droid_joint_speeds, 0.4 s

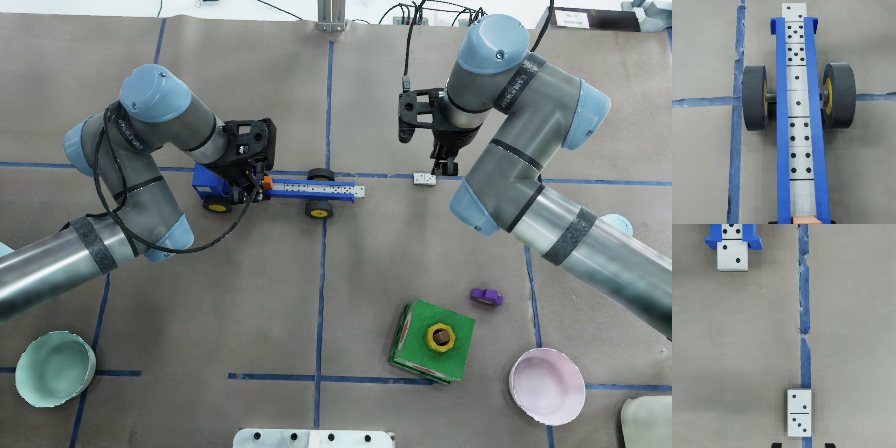R joints 46 -49 77 -83 120 -35, 593 -213 76, 0 0 -100, 100 -2 0, 31. L joints -41 -131 -68 -132 -126 20, 549 115 42, 0 -35 -94, -100 1 -1, 33. Camera 195 -22 807, 35 0 -94, 2 -100 1

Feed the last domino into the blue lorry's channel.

[0.00, 0.00, 0.00, 0.00, 0.00, 0.00, 0.65, 0.00, 0.00, 0.00, 0.00, 0.00, 0.00, 1.00]
